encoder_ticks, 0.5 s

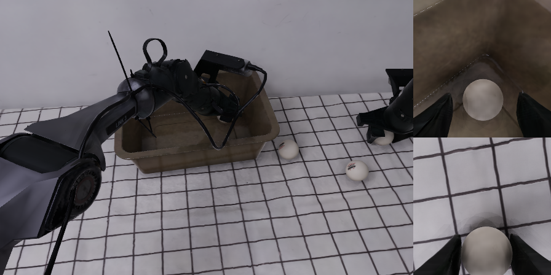R joints -5 126 -90 0 39 0, 495 -336 24, 30 -3 -95, -7 -100 1, 39. L joints -25 145 -125 -19 34 19, 569 -13 52, 51 -41 -76, -56 -83 8, 56. Camera 19 16 544, 69 1 -73, -2 -100 -4
1996,3483,1028,2044,2488,2049,39,1758,3694,622,1827,2436,2261,56

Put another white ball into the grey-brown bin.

2076,3406,997,2064,2544,2044,34,1836,3504,745,1963,2609,2123,63
